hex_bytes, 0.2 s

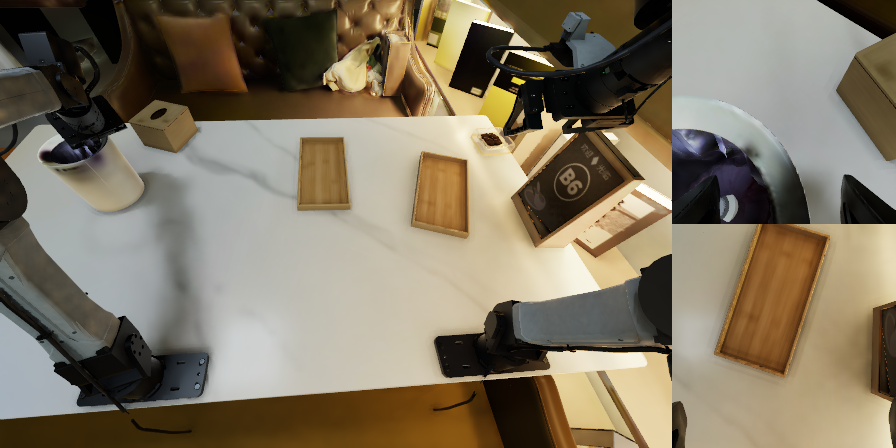R 331 259 377, -4 89 45, 100 0 7, 98. L -532 398 527, -50 70 51, 71 0 70, 61. Camera 559, 2 82 58, 100 -2 0

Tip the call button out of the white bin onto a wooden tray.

8008008008008008000007FA80184A80C7FF7FB63C
